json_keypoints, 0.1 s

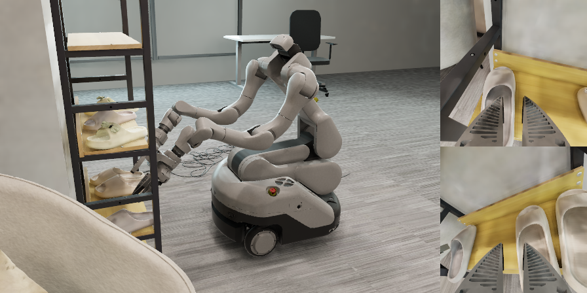R 724 -104 420, 68 39 -63, 7 -88 -47, 41. L 750 187 424, 72 2 -70, 16 -98 14, 39. Base. Head 0 43. Camera 913 1667 1174, -32 -88 -34, -94 34 0
{"right": {"points": [642.3, -150.7, 495.4, 721.5, -77.7, 434.5, 725.5, -131.0, 405.9]}, "left": {"points": [664.1, 184.4, 507.4, 754.7, 158.4, 427.5, 745.1, 216.0, 419.6]}, "base": [0.0, 0.0, 0.000], "head": [0.000, 0.758]}

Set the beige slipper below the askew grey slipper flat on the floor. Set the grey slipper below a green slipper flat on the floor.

{"right": {"points": [652.2, -142.5, 481.4, 731.1, -68.6, 421.4, 735.8, -120.8, 392.9]}, "left": {"points": [670.9, 182.2, 491.3, 761.5, 154.3, 411.7, 752.1, 213.2, 403.2]}, "base": [-0.2, -0.1, 0.000]}
